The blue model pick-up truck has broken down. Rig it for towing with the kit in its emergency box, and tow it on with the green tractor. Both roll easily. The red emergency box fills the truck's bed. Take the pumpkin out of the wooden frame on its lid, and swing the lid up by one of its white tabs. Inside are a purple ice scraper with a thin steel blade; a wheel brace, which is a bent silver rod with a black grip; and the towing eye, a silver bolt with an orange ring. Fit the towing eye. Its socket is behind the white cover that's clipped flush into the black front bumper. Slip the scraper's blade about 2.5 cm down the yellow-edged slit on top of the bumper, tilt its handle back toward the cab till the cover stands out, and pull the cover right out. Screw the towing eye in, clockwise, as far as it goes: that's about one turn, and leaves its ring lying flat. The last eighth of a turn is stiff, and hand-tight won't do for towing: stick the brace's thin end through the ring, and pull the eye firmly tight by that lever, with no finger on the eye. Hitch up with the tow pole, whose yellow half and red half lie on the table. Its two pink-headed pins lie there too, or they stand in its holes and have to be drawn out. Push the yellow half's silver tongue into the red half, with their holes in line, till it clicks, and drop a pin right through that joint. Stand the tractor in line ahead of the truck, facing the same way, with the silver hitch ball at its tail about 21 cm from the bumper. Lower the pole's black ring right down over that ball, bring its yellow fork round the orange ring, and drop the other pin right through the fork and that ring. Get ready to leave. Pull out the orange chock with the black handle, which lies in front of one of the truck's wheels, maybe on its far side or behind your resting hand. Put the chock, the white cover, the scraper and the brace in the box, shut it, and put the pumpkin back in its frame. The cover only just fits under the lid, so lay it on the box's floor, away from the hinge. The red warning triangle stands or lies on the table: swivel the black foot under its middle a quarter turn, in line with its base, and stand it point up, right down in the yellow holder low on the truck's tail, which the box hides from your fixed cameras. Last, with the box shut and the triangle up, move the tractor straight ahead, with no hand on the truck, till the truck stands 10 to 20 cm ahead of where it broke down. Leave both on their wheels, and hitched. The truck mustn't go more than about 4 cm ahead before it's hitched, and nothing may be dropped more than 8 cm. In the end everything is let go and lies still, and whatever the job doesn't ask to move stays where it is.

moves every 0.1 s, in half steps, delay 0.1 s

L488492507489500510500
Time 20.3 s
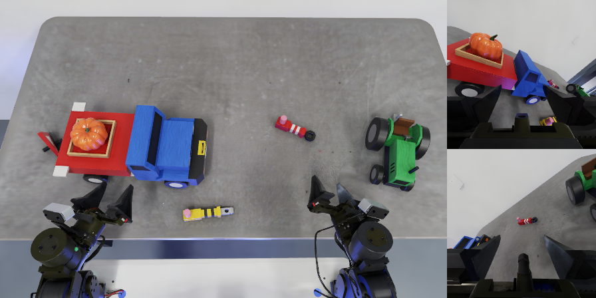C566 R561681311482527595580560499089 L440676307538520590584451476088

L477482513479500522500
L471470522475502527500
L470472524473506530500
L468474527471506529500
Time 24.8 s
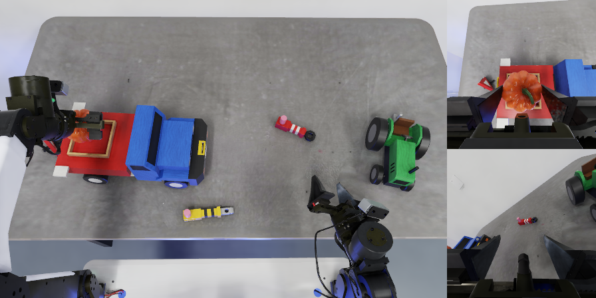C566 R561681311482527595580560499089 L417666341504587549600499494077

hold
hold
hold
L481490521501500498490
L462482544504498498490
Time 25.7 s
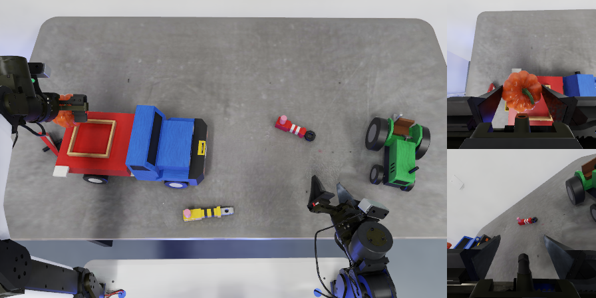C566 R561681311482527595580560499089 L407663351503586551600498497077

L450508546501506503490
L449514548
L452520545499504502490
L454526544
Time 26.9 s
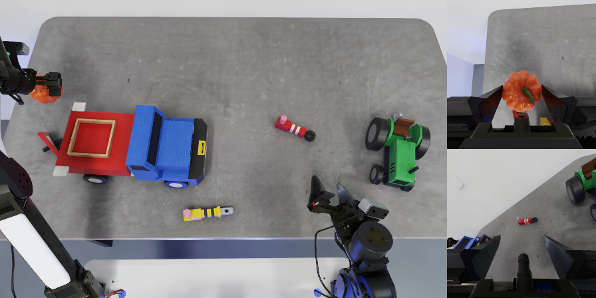C566 R561681311482527595580560499089 L380681377501588548600501497077

L474556540
L476560540502504497490
L481556536
L487554523
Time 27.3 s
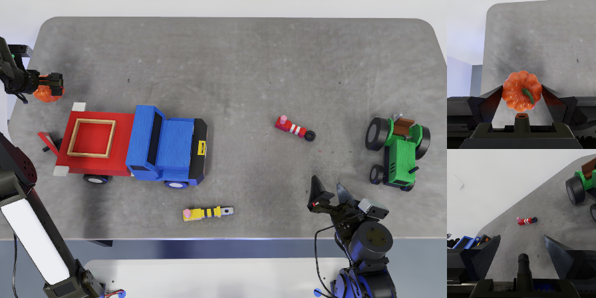C566 R561681311482527595580560499089 L375692385502588548600500496077

L495552516
L499550509
L501550503
L502532501
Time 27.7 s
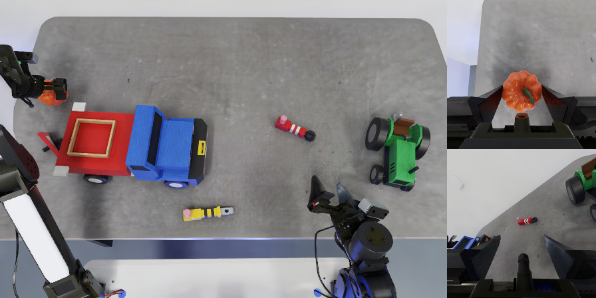C566 R561681311482527595580560499089 L374700387502588548600500496077

L502516504
L502508501501502498514
L503510499499502497512
L503510499498502499509
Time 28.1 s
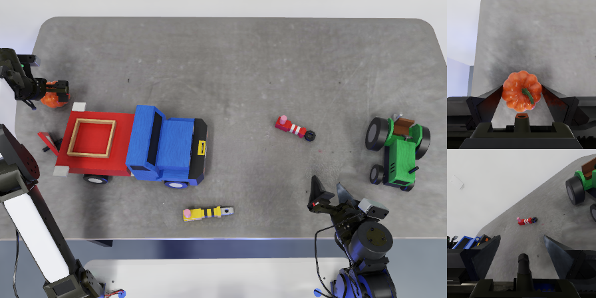C566 R561681311482527595580560499089 L373702387502587549600500496083

L503508499
L501506498
hold
L501474484
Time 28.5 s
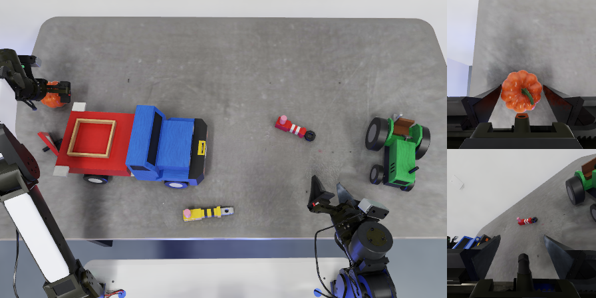C566 R561681311482526595580560499089 L374703387503587548600499495088

L499446468
L496424459
L495420456
L507448442502500497496
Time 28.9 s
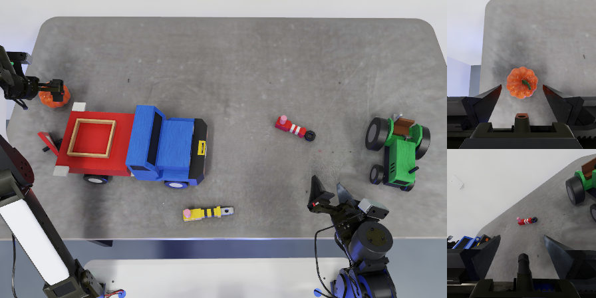C566 R561681311482526595580560499089 L373693382503587549600499495088

L516470432505500496500
L516474432507500497500
L507478464507500500500
L509476465510500499494
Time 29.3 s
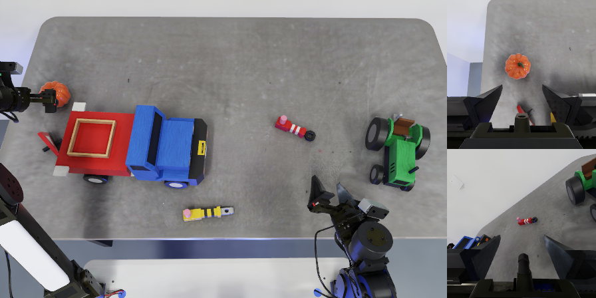C566 R561681311482526595580560499089 L376687369505587550600497496084

L515478448511500495494
L515468433512500493500
L508474462509500497500
L512478463509502497495
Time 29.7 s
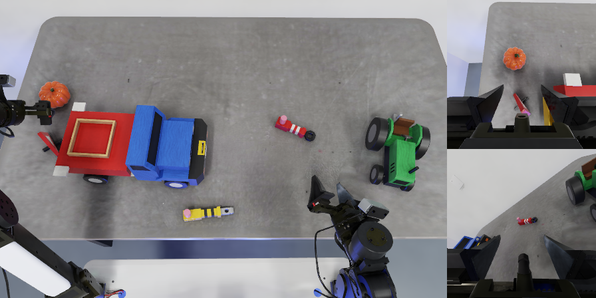C566 R561681311482526595580560499089 L378683359507584554600494496079

L520478448511502495495
L519468434514500493500
L512474463509500497500
L515480462509500497495
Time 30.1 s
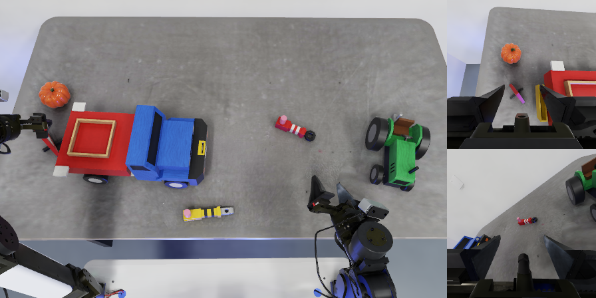C566 R561681311482526595580560499089 L381679349510580559599490496074

L523482446511498495495
L524474434513498494500
L515480462508500498500
L518484462507500500494
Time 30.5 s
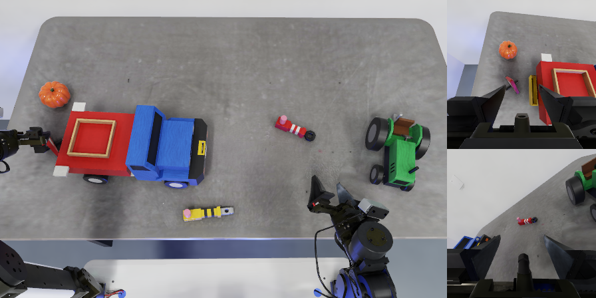C566 R561681311482526595580560499089 L385676339512576564599488496070

L527488444508498498494
L531482434513498499500
L521488461509498501500
L522494462508500503494
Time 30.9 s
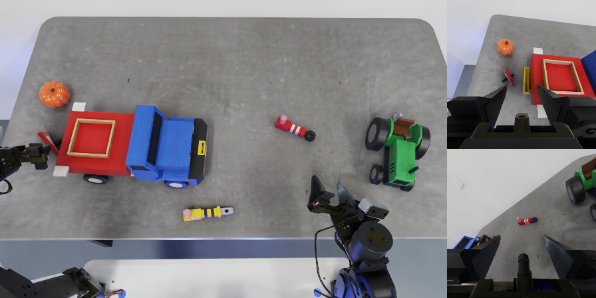C566 R561681311482526595580560499089 L389674329512573567599487497064

L530498448508498505494
L534496441510498507500
L522496462508500505500
L520502473507502504494
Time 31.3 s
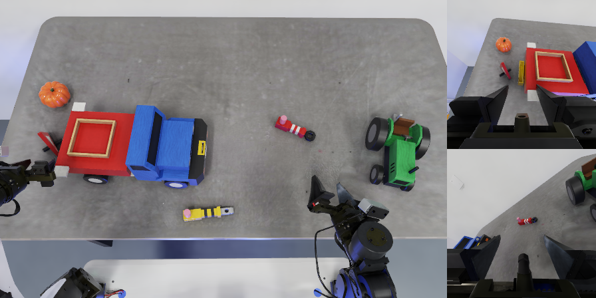C566 R561681311482526595580560499089 L394674320509570571599490498059

L523508472507504507494
L522506474506502509500
L515504481506502509500
L511504483506502506500
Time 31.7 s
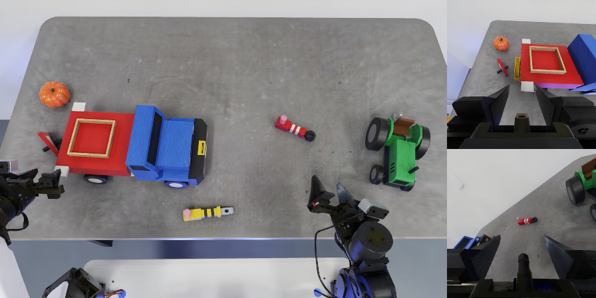C566 R561681311482527595580560499089 L399675314507568573600493496053

L509502487506502506500
L509500489504502505500
L509500489504502505500
L510502488504500505500
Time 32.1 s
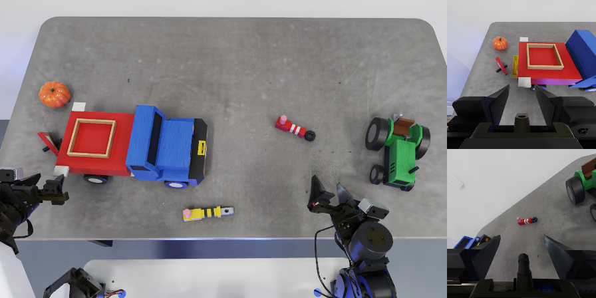C566 R561681311482527595580560499089 L400676312506566575600496495053

L510502488
L504500493
hold
hold
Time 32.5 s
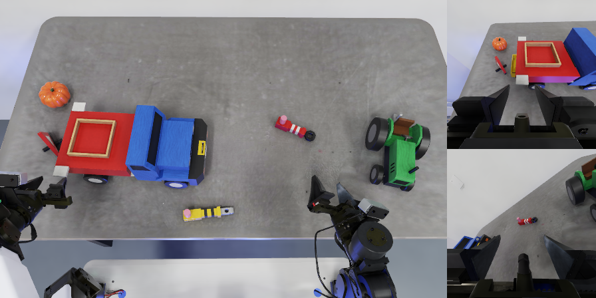C566 R561681311482527595580560499089 L402677310505565575600498495053

hold
L502516516503500502500
L502532533
L498530539503500502493
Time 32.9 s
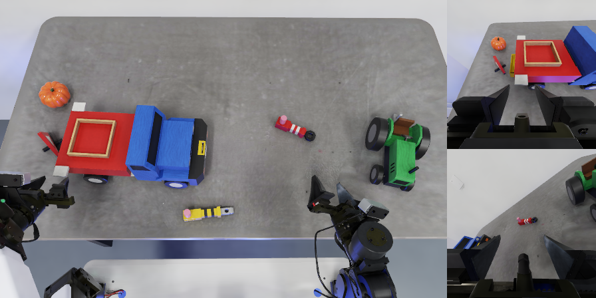C566 R561681311482527595580560499089 L402679312506565575600498493053

L495522537504498505493
L496508524
L496500509
L496496502502498501476
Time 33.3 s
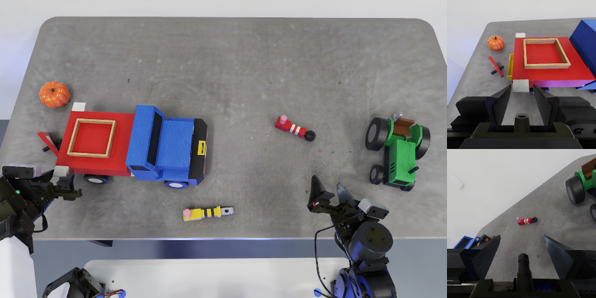C566 R561681311482527595580560499089 L403684317506565576600499493047

L497498501500498500476
L499498502500498500488
L502498501501500498491
L500498500501500498491
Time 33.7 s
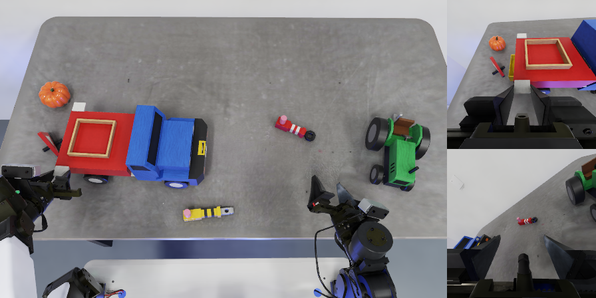C566 R561681311482527595580560499089 L402683317505565576600500494032

L502498501501500498491
L502488501503500507490
L502478501505500515490
L499464502506500528490
L498452503509500537490
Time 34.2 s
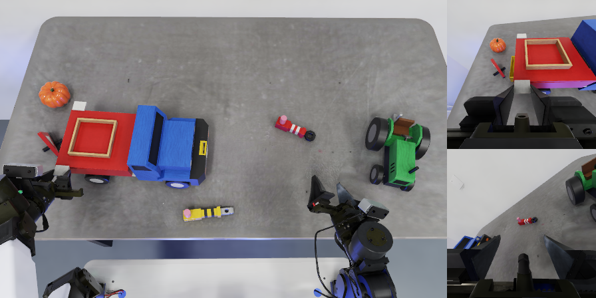C566 R561681311482526595580560499089 L403681317501564577600505494032

L499448502512502544490
L498446503514502548490
L501446503514502548490
L501446503514504548490
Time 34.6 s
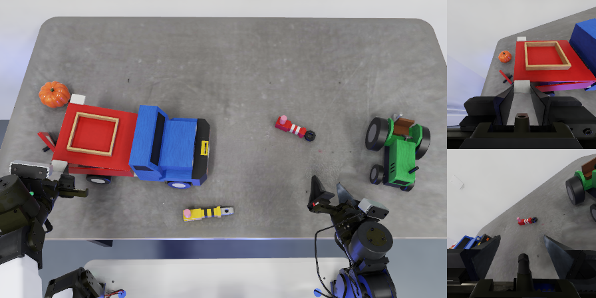C566 R561681311482526595580560499089 L405674317490558581597525494032

L505448503514504548490
L508448503514506548490
L511448502514506548490
L513450502513506547490
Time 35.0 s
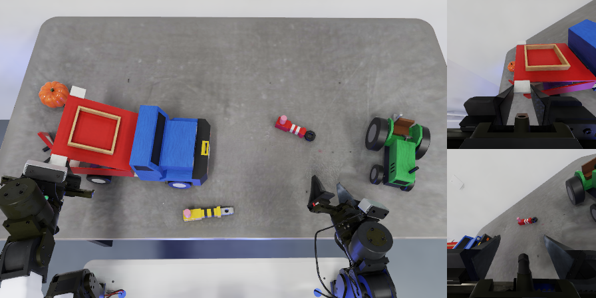C566 R561681311482526595580560499089 L409664317479547586587550494032

L516452501513508547490
L521454502513508547490
L526456500514510545490
L527458499512510544490
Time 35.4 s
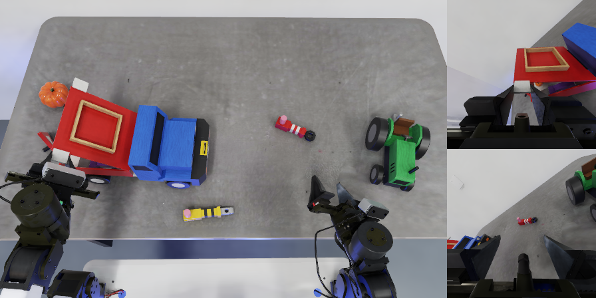C566 R561681311482526595580560499089 L413656317473533590571570495032

L529462500512510544490
L532464499512510544490
L534466499510512543490
L537470498510512543490
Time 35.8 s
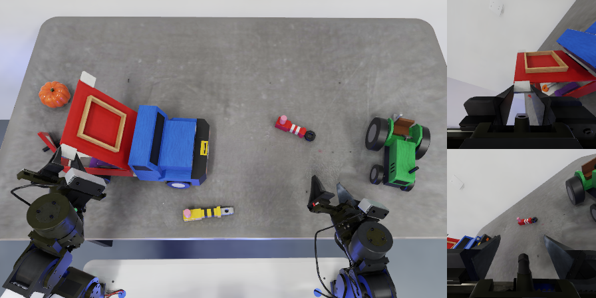C566 R561681311482526595580560499089 L420650317474520594552585497032

L540472497509514542490
L540474497509514542490
L542478499507514540490
L543482497506512542490
